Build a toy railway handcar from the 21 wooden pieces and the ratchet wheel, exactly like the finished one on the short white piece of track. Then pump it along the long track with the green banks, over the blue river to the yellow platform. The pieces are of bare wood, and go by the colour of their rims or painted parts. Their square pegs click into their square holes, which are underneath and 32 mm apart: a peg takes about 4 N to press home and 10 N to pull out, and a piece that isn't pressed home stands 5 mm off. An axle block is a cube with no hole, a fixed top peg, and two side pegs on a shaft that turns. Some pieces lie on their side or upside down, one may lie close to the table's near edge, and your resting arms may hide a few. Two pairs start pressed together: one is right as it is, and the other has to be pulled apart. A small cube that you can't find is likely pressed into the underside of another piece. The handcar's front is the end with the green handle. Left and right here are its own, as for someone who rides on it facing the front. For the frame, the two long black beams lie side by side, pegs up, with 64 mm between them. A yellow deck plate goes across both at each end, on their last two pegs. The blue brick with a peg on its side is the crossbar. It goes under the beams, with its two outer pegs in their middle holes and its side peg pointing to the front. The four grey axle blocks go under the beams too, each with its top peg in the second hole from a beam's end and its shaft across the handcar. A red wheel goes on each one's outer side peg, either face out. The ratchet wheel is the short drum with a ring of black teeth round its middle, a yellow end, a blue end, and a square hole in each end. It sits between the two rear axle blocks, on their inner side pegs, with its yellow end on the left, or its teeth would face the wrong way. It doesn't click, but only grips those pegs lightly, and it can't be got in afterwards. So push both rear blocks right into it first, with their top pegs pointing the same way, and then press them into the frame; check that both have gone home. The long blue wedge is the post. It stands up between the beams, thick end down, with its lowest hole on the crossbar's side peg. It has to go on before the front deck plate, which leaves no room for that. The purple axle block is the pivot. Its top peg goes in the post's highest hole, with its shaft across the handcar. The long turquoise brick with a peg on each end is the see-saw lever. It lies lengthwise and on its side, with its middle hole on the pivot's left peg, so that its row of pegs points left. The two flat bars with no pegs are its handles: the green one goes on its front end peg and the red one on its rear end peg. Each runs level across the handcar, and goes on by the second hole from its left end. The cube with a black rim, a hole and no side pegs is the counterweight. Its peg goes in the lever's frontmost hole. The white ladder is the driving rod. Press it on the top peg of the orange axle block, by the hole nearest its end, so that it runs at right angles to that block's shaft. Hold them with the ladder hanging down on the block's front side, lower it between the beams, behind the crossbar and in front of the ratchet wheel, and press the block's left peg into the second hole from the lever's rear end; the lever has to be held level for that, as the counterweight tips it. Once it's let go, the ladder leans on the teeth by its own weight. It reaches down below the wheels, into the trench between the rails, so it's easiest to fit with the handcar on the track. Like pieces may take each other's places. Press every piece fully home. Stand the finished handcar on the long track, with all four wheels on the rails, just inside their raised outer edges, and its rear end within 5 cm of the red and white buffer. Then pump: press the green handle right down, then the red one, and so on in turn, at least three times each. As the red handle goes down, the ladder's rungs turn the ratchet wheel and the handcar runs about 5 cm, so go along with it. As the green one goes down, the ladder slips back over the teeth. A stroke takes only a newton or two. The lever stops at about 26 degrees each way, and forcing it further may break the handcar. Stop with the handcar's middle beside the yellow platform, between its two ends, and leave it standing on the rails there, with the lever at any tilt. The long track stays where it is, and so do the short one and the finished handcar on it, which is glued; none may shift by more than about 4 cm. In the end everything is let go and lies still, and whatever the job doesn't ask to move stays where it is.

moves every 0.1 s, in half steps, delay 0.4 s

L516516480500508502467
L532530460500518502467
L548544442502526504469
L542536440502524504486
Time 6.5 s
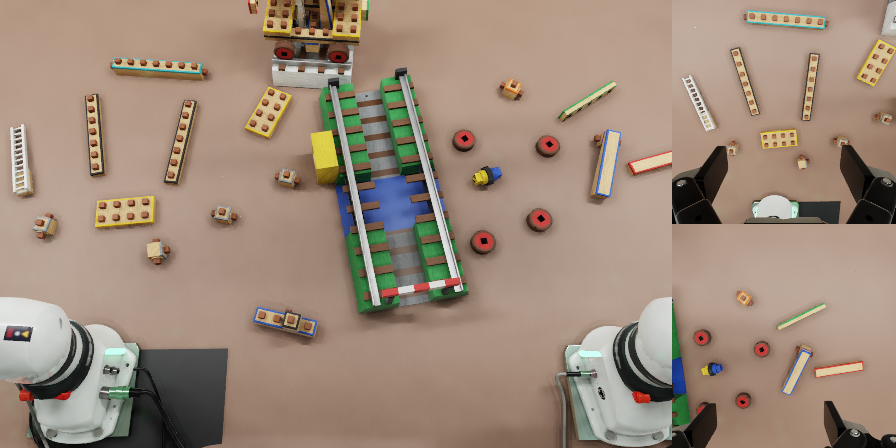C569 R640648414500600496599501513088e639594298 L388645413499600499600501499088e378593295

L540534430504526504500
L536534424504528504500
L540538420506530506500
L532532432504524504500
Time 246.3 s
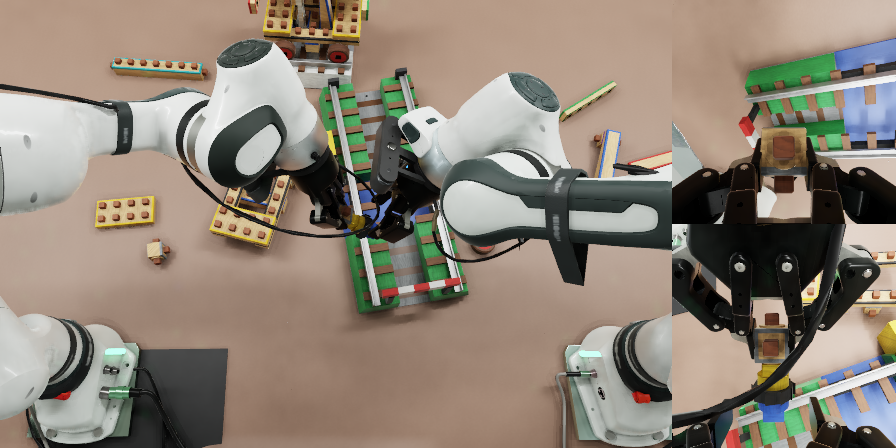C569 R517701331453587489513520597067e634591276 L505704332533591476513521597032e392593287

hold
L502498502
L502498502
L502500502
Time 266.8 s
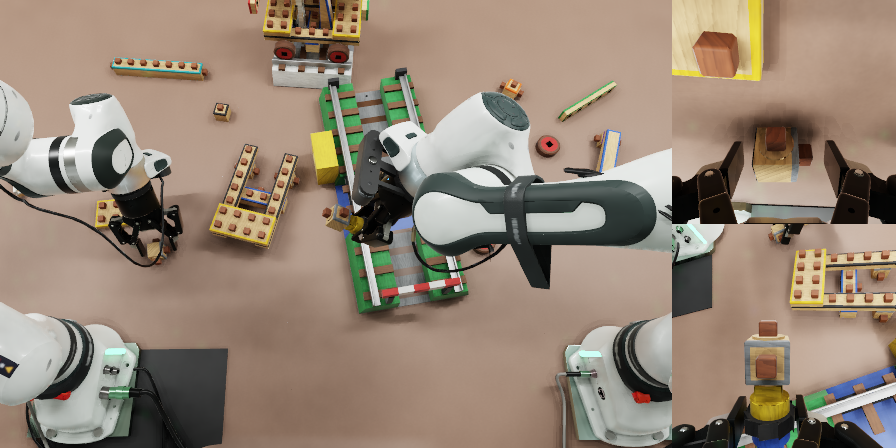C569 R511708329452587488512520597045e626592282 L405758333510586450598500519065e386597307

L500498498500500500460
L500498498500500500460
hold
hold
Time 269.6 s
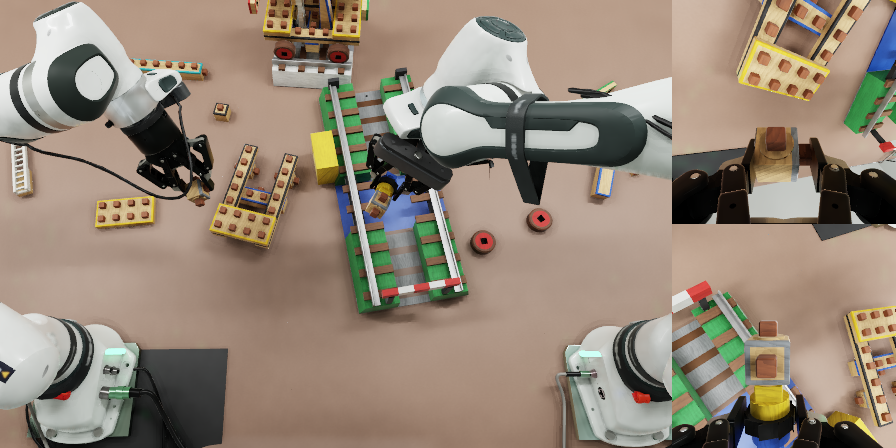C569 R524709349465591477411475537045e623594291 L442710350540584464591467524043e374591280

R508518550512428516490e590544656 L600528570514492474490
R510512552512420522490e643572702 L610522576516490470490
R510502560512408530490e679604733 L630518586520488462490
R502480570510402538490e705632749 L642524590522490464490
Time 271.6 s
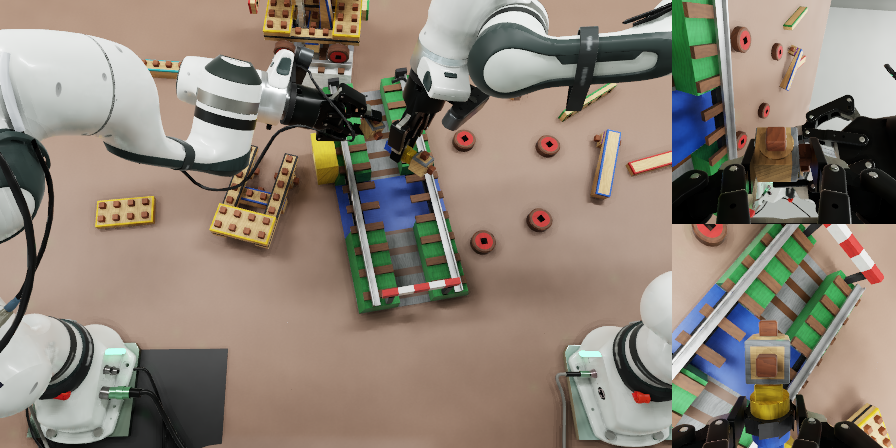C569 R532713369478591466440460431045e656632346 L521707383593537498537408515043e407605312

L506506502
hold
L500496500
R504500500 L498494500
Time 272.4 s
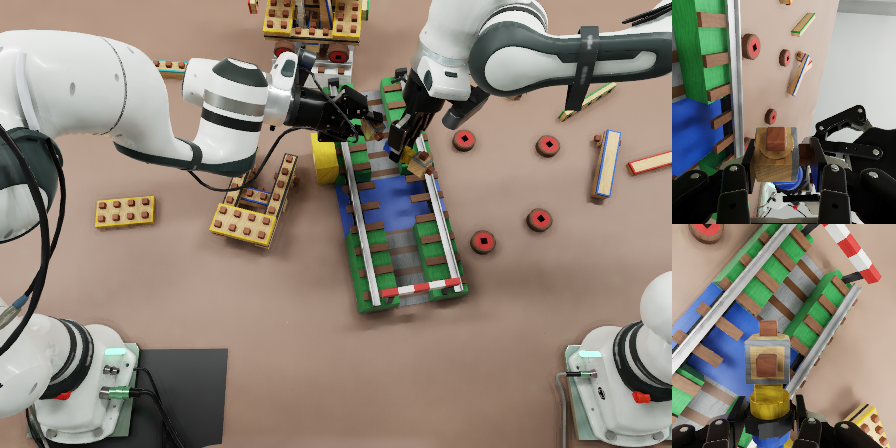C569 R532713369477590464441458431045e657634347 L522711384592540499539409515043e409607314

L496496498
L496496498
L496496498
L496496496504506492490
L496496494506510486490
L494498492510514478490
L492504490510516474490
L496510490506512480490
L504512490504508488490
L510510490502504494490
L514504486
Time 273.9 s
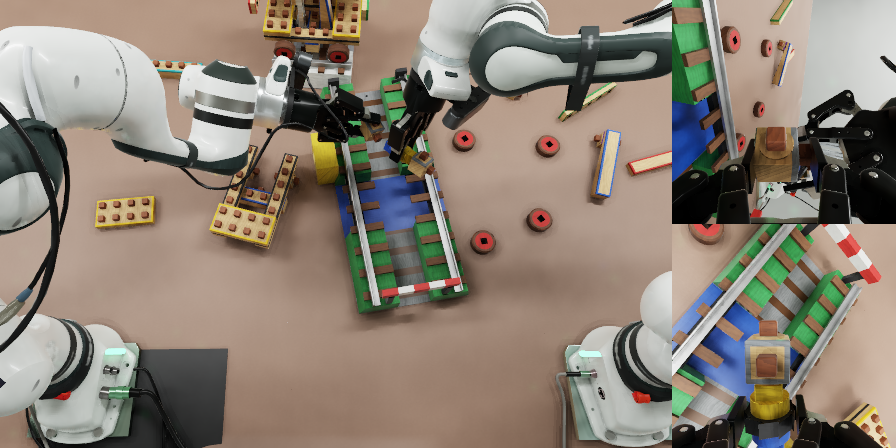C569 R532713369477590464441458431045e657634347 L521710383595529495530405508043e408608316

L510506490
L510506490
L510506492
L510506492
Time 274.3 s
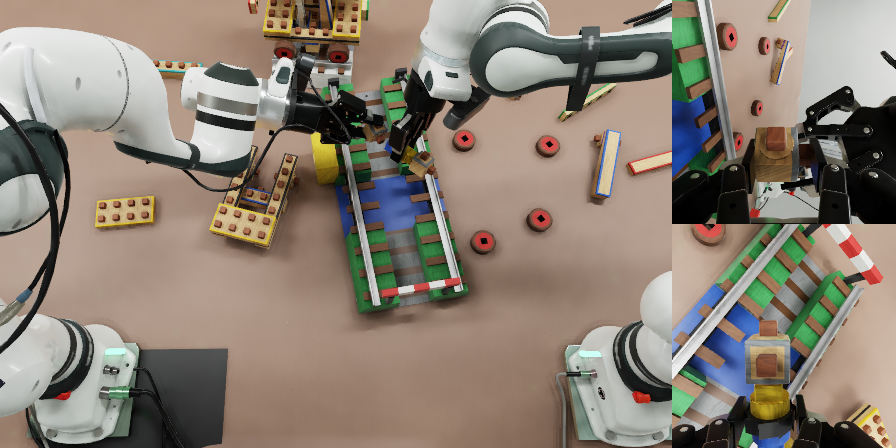C569 R533713369478591465440459431045e657634346 L522710382596529495529405507043e408608316

L508508494
L508508494
L508508494
L506508496
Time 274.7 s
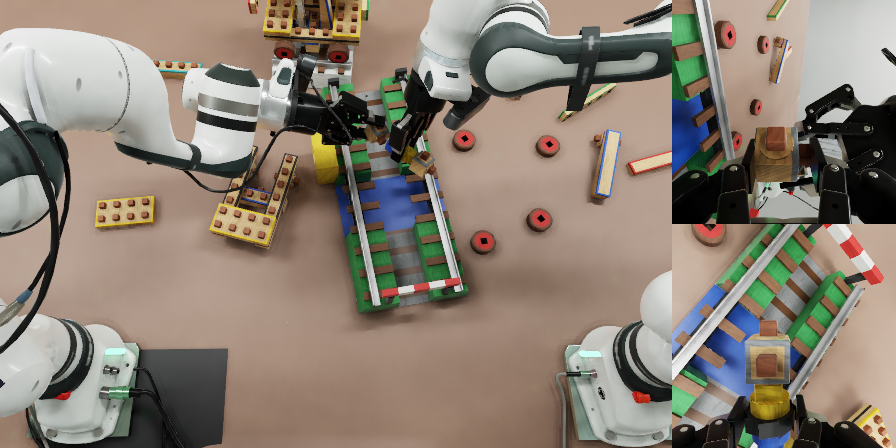C569 R533713369478591465440459431045e657634346 L523710381596528494529405508043e409608316

L506508496
L504508498
L504506498
L502504500
R498500504
R498500504
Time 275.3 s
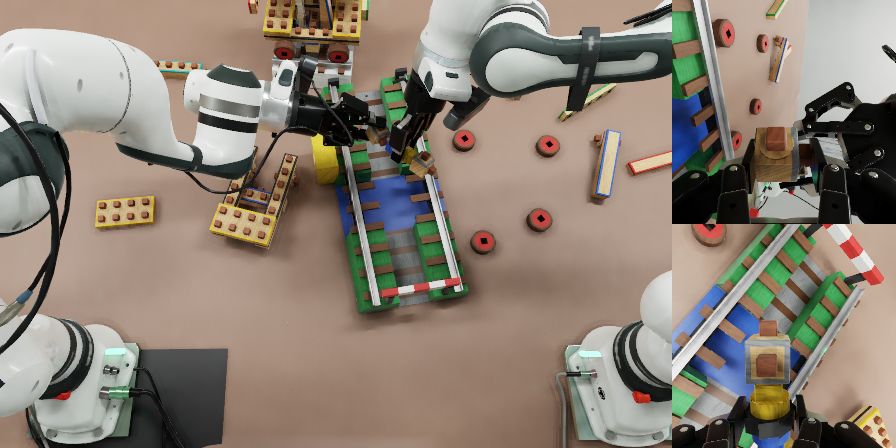C569 R533713369478591465440459431045e657634346 L524710381596528494529404507043e409609316

R498500504
hold
hold
L502496502
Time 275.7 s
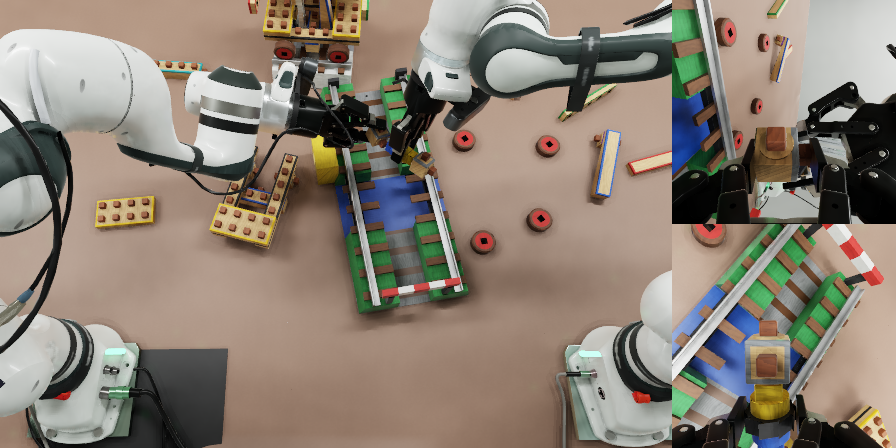C569 R533713369478591465440459431045e657634346 L524711380596528494529404507043e409609316

L500494504
L504494508
L506494508
L508494508
L510494508
L510494508
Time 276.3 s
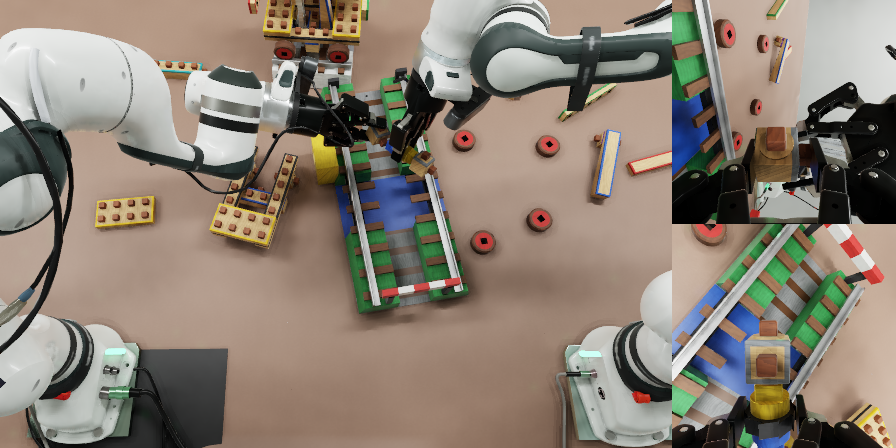C569 R533713369477591465440459431045e658634346 L524711381596528494528404507043e409609317

R496500498 L510492510
R496498496 L510490508
R496498496 L510490508
R496498496 L510488506
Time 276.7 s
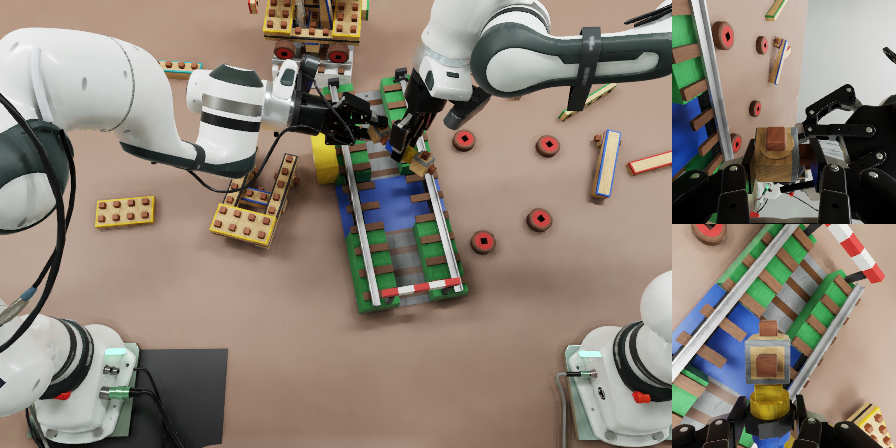C569 R533713370477591465440459431045e658634346 L525710382596528494528404507043e409609317

R496498496 L508488506
R496498496 L508488506
R496498496 L508486504
R496498496 L506486504
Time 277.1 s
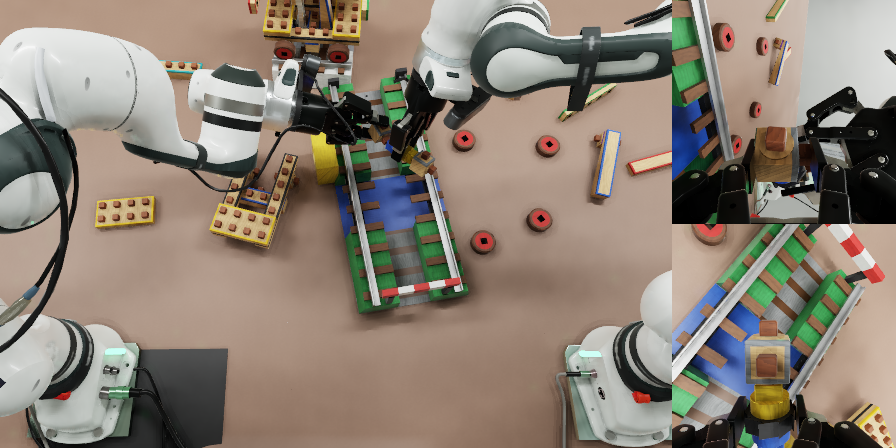C569 R533713370477591465440459431045e658634346 L525711382596528494528404507043e410610318

R496498496 L506486504
R496500498 L506486504
R498502498 L506488502
L506488502
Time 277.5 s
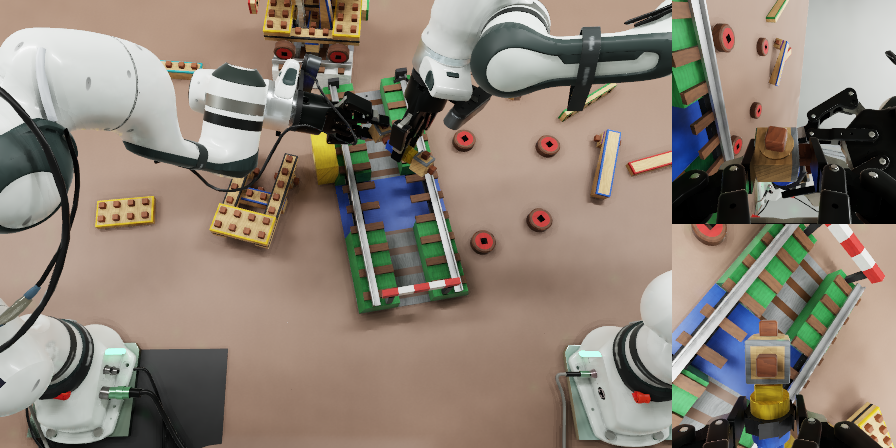C569 R533713370477591465440459431045e658634346 L525711382596528494528404506043e410610318

R498502498 L506488500
R498502496 L506488500
R498504496 L504490500
R498504496 L504490500
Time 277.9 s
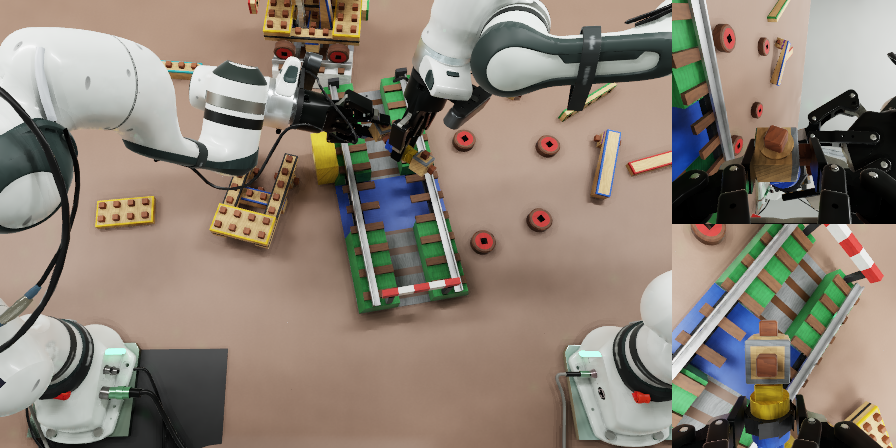C569 R533713370477591465440458431045e658634346 L525711383596529494529405507043e410610318

R498504496 L504490500
R498504496 L504490500
R498504496 L504490500
R498504496 L504490500
R498504496 L504490500
R498504496 L504490498
R498504496 L504490498
R498504496 L504492498
R498504496 L502494500498492494490
R498504496 L502498500496482492490
R498504496e508534516 L502498494492470488490
R496506494e510546520 L502500484492464488490
R496504496 L498508468492464490490
R498504504 L482524456492464496490
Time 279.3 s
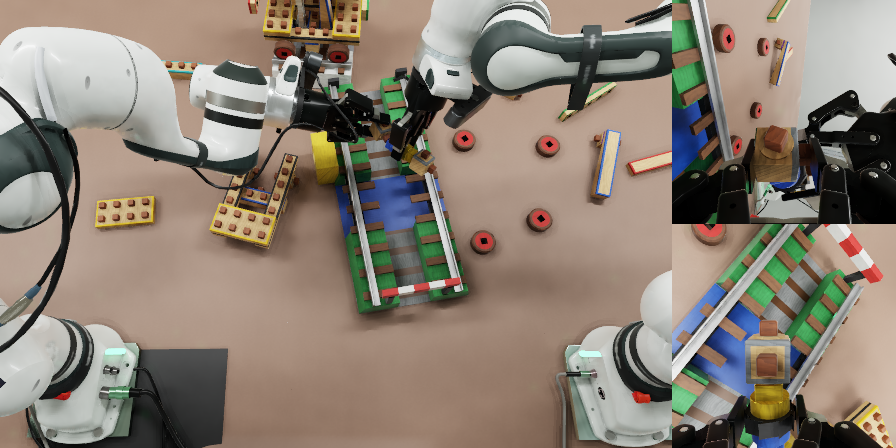C569 R533713370477591465440459432045e658634346 L526710383596528495529405508043e410610318

R504502510e522568526 L466532458494468502490
R504498514e522568526 L458530460496474504490
R498494512500504504490 L462524458500482506490
R496494514500504504490 L468524454502490508490
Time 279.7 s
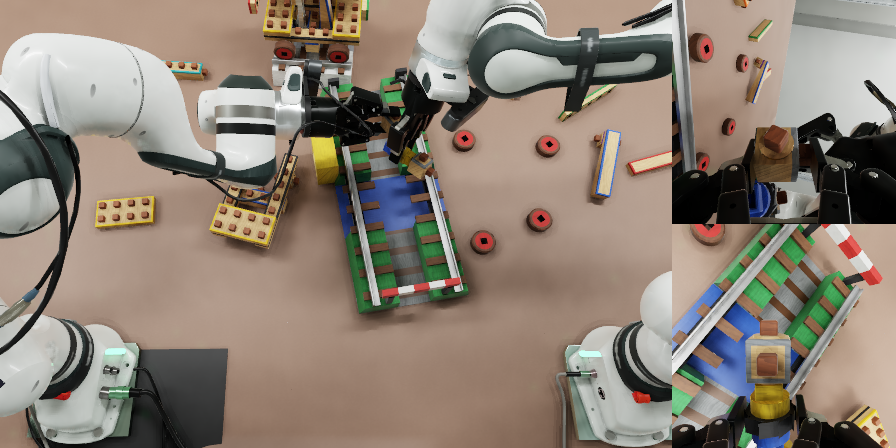C569 R532713368478591465441459430045e657636347 L531707384598518510516403519043e411610317

R498492516502504504490e514544512 L474524450502496508490
R500492518506502502490e512538510 L482522446502502506490
R500492520506502502490 L482522448502506506490
R498494520504502504490 L480524448502510506490
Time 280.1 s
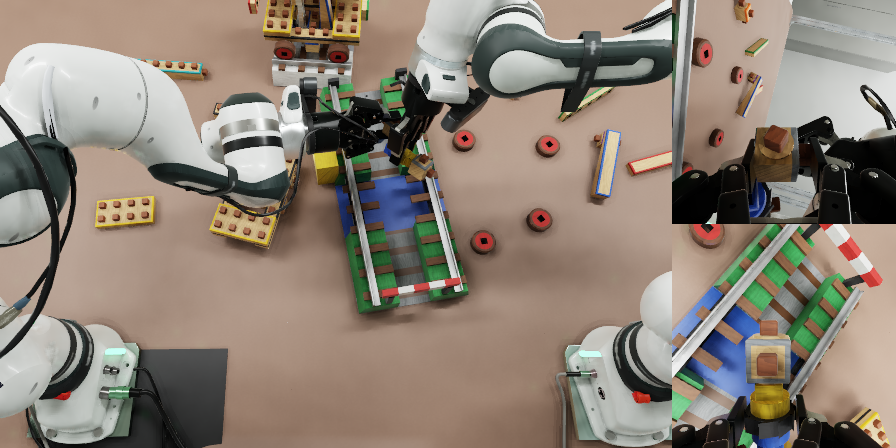C569 R532714368479591464441458431045e659643350 L531708383596516522510404525043e411609314

R498494520504502504490 L480524450504510508490
R498494520506502502490e506526506 L480524450506512510490
R498494520508502502490e504528506 L480524450506510510490
R498494520506502502490 L480524448506508512490
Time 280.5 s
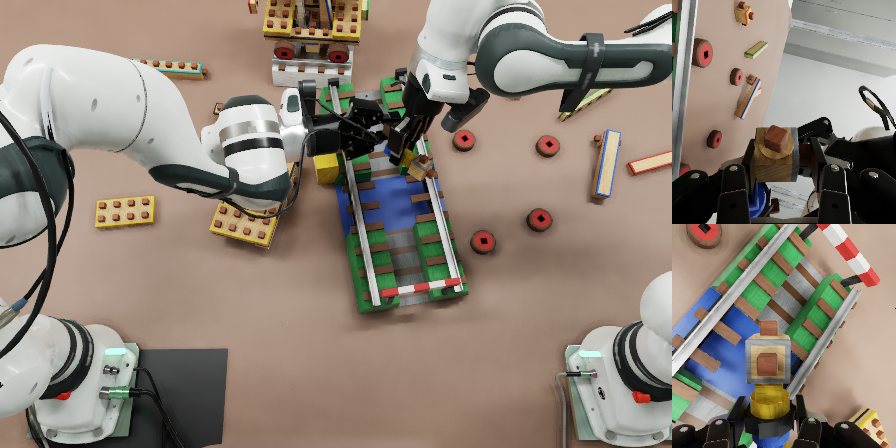C569 R532713367478590463440458432045e660648352 L531707383596515523509404526043e411609314

R498498516 L480528446504506510490
R498498516 L480530446504506510490
R500500514e500522506 L476530450504504510490
R502500512e500522506 L472530454504504510490
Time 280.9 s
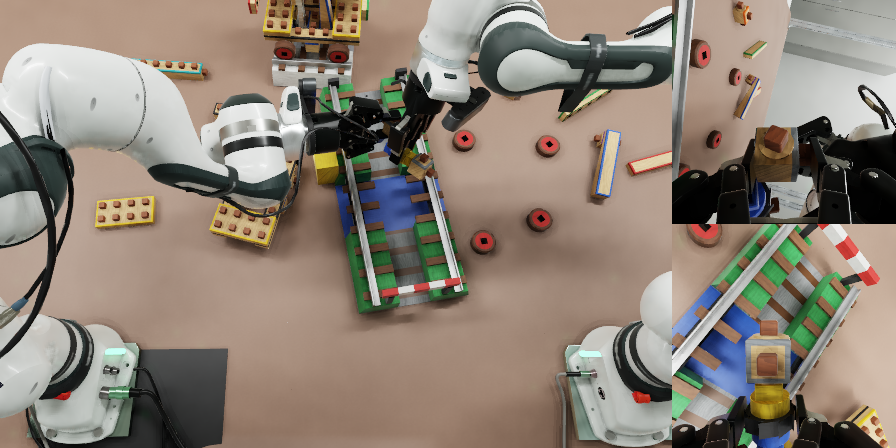C569 R532713368478591464440458431045e661651353 L531707383596515523509404525043e411609314

R502500510 L470530458504502510490
R502502508 L466532462504502510490
R502502506502500498490 L464534464504502510490
R504500506 L464532466504500510490
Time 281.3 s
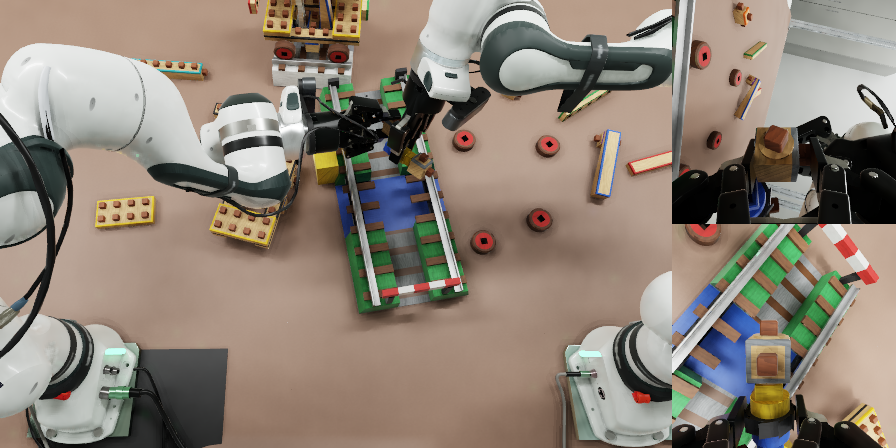C569 R532713368477590464441457432045e661654353 L531707383596516523510404525043e411608314

R506500504 L462532468504500510490
R506500504e496506502 L462532468504500510490
R506500502e496506502 L462532468504500510490
L462534468504500510490
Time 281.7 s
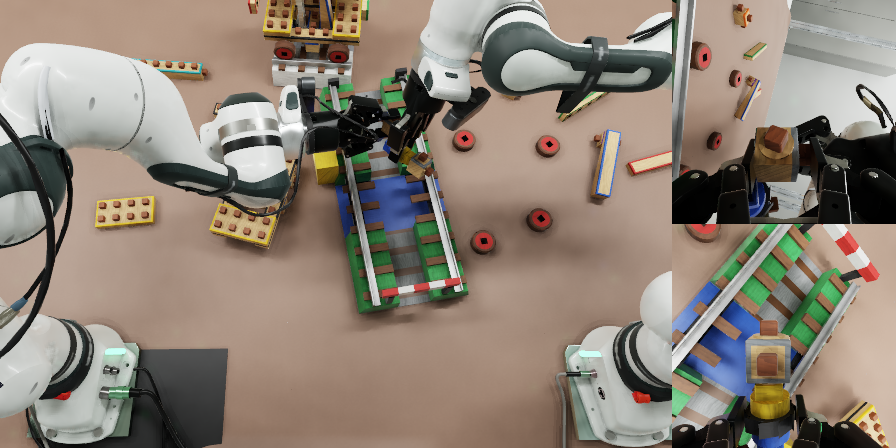C569 R531713369476590464441457432044e661656354 L531707384596516523510404525043e411608314

R502498494 L462536468504500510490
R502500494 L462536468502500510490
R504500496 L464538470500500510490
R506498500 L468536476498500508490
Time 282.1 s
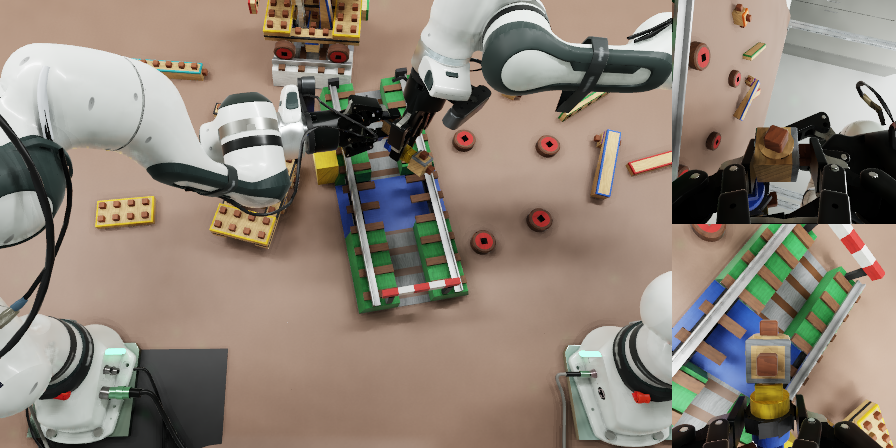C569 R532713370476591466440458431045e661657354 L531706384596515523509404525043e411608314

R508496506 L474536482498500508490
R510496510 L478536486498500508490
R510494510 L482536488498500506490
R508494510 L482536488498500506490
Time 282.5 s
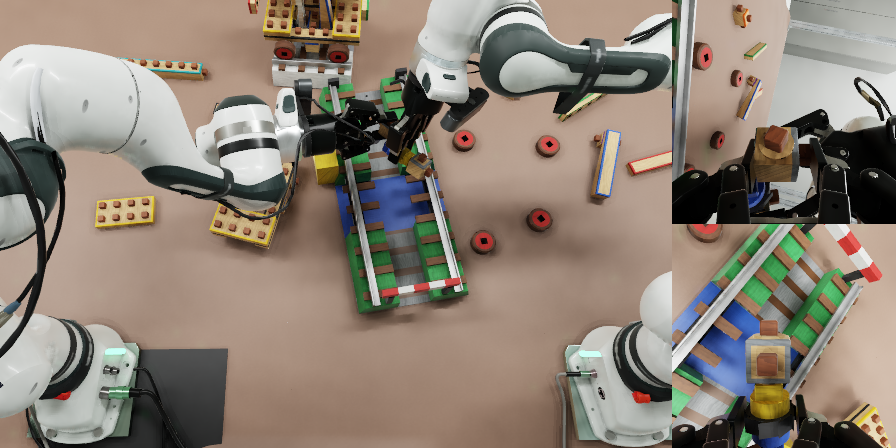C569 R531714368477591465441458431045e661658354 L529706382596516524511403523043e410607313

R506494508 L484538488496500506490
R504494504 L484538486496500506490
R504496504 L484540486496500508490
R504496502 L484540486496502508490
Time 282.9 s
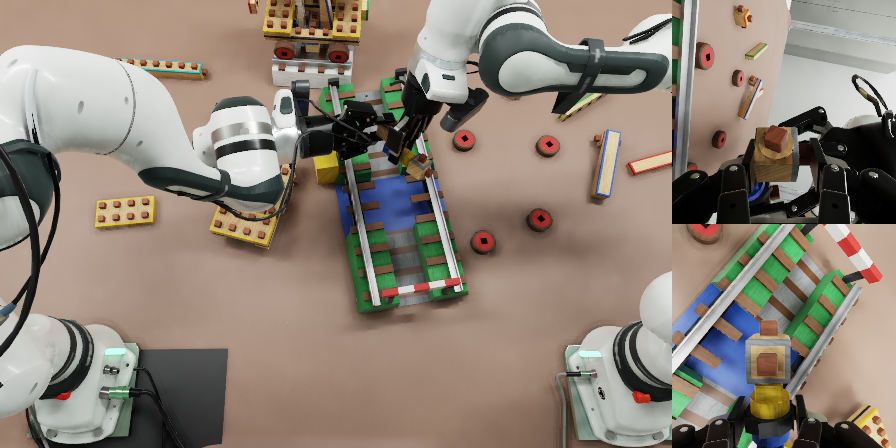C569 R532714368478591464440458431045e660658354 L528706381596516524511403522043e409606312

R504498502 L484542484496502508490
L484544484496502508490
L484546484496502508490
R500500500 L500500500500500500490
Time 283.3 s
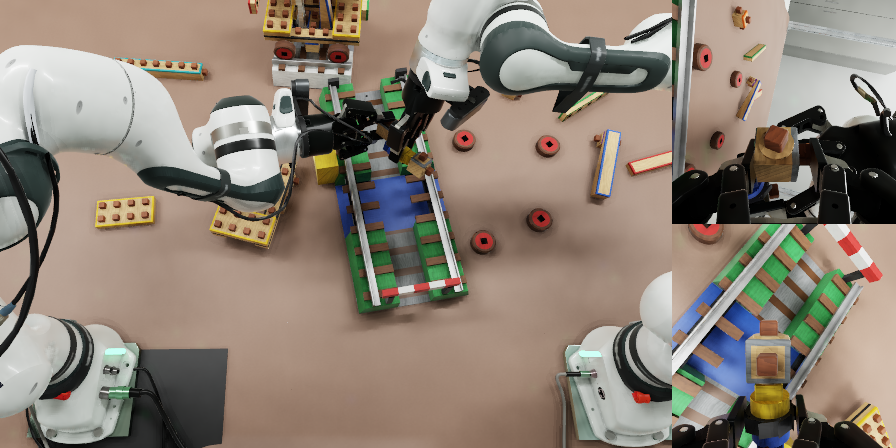C569 R532713369477591465440458432045e661658354 L528705382596516524511403522043e409606312

R500500500
hold
R498506496 L500508498
R496510492 L500512496
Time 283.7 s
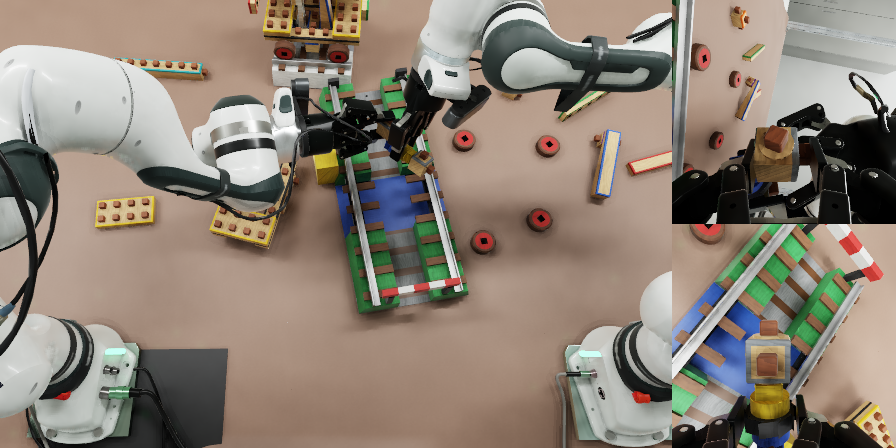C569 R532713370477591465440458432045e661658354 L528705382596516524510403522043e409606312

R496510492 L500514496
R496510492 L500514496
R494510492 L500514498
R494508494 L500512500
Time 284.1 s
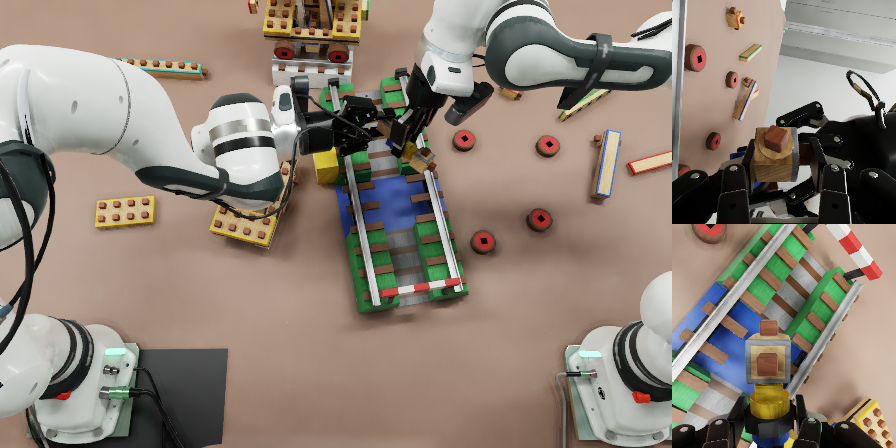C569 R533712371476591465440458432045e662658354 L528703382596515524510403521043e408606311

R494504496 L500508504
R494502498 L502504506
R496500500 L502502508
R496498500 L502502508
R496498500 L502502508
